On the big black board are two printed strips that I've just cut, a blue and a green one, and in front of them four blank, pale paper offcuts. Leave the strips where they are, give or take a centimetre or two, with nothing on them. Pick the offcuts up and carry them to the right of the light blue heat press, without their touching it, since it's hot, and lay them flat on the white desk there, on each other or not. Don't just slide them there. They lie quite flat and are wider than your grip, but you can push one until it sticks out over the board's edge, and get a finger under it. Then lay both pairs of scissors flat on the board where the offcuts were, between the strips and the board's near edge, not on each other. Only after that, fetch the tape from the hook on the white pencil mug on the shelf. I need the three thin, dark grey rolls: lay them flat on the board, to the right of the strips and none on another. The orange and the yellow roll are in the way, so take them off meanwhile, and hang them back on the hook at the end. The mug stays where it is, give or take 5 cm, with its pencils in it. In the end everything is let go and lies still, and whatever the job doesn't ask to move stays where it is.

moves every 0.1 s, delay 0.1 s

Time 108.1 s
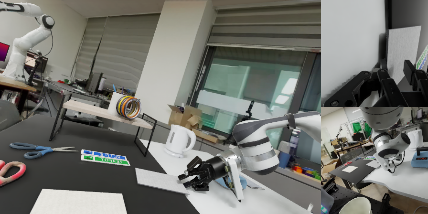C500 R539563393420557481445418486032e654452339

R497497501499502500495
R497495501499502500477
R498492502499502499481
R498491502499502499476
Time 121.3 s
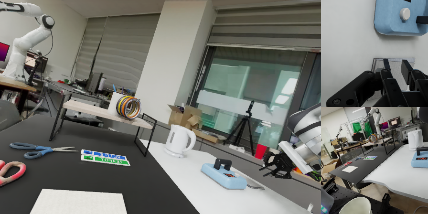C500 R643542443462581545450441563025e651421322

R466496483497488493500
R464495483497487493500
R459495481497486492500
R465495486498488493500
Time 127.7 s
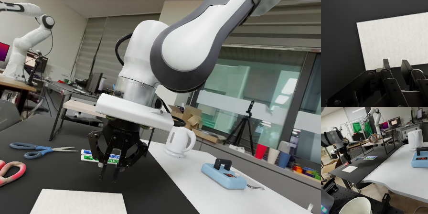C500 R484550337501600503404502474025e561400315

R452516477498491498500
R454516478498491498500
R455516478499491498500
R457516478499492498500
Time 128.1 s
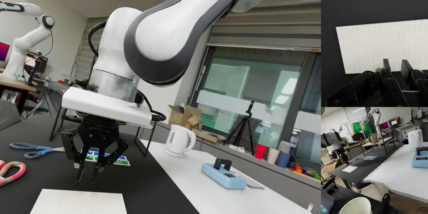C500 R474551331504600503405504469025e555404315

R461515480499493498500
R469514485499494499500
R473514488499494499500
R475513489499494499500
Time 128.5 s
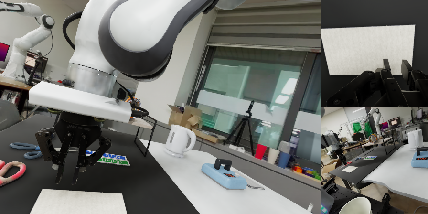C500 R467551327506600503406506465025e550407315

R476513489499495499500
R476512488499495500500
R476512488499495500500
R477512487499494500500
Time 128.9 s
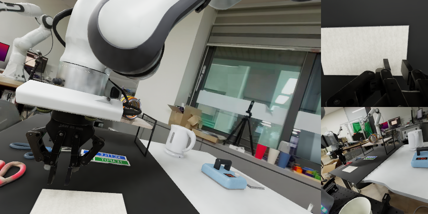C500 R465552325506600503407507464025e548408316

R477513487499494499500
R480512489499495500500
R482512490499495500500
R484512492499496500500
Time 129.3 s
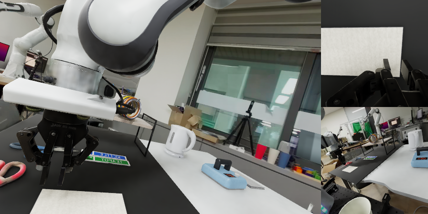C500 R462552324507600503407508463025e547409315

R485511493499496500500
R485511493499496500500
R486511492499496500500
R488510492499497500500
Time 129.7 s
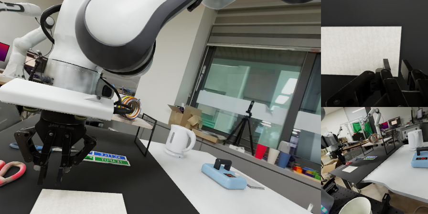C500 R461553324507600503408508462025e546410316

R491508494
R495505497
R498501499
hold
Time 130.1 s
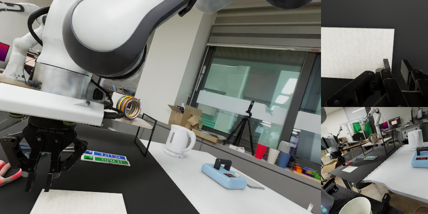C500 R458556322507600503409507460025e544413317

R502497500
R502497500
R503497501
R503497501
R503497501
R503497501
R503497500
R503497500
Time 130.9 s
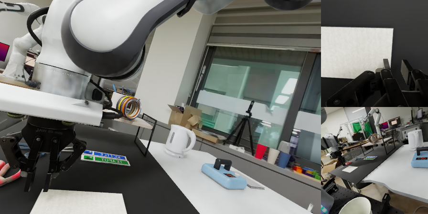C500 R458556322507600502409507460025e543414317

R503498500
R503498499
R503499499
hold
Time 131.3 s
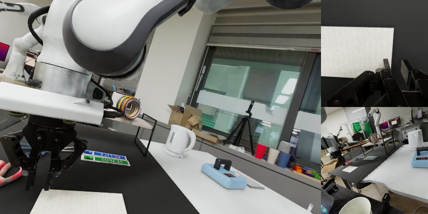C500 R458555322507600503409507460025e544413317

hold
hold
hold
hold
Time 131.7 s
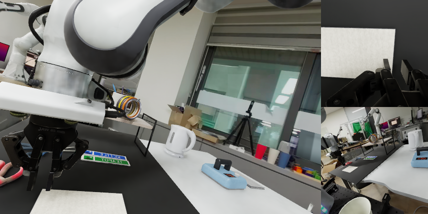C500 R459555322507600503409508460025e544413317

hold
R498508500
R498514500
R498518500
R497518501
R495519501
R494519502
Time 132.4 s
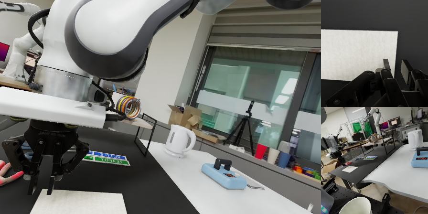C500 R460557322508600503409509460025e544413317

R493520502
R492518501
R492518501
R491517501
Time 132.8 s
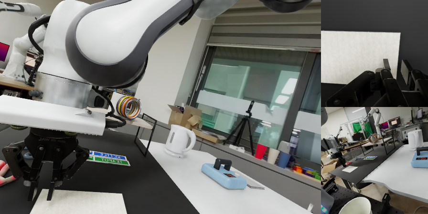C500 R461559322508600502409509460025e543415318

R491516501
R490516501
R490515502
R490513502
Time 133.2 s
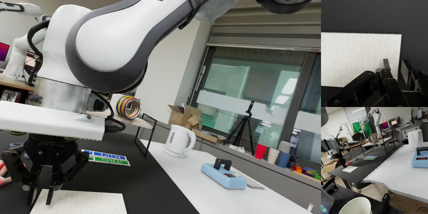C500 R461561321508600502409509460025e542416318

R489512502
R489511502
R489510502
R489510502
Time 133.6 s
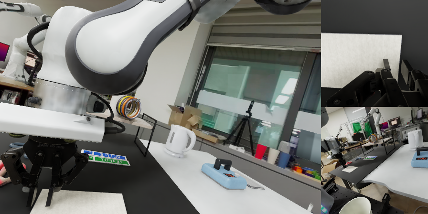C500 R461562322508600502409508460025e542416318

R491510502
R493508501
R496504501
R498501501
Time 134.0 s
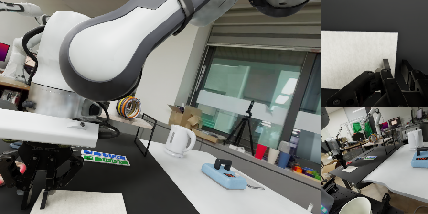C500 R459564322507600503409508460025e540418318

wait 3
R504501501
R506500502
R513499505
R520498508
R530497512
